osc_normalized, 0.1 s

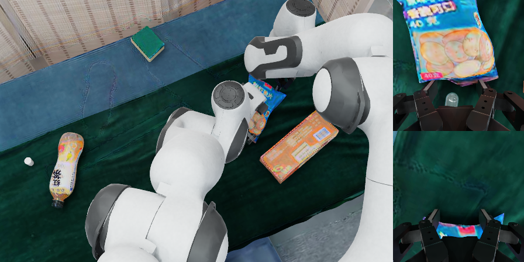R 594 -413 18, -7 13 -99, -87 -50 -1, 60. L 495 -269 15, 5 -17 -98, -94 -34 1, 60. Camera 139 6 1252, 30 -13 -94, -39 -92 0

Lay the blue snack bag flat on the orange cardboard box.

[-0.001, 0.002, 0.004, 0.000, 0.000, 0.000, -0.42, -0.002, 0.005, 0.016, 0.001, 0.008, -0.001, -0.41]
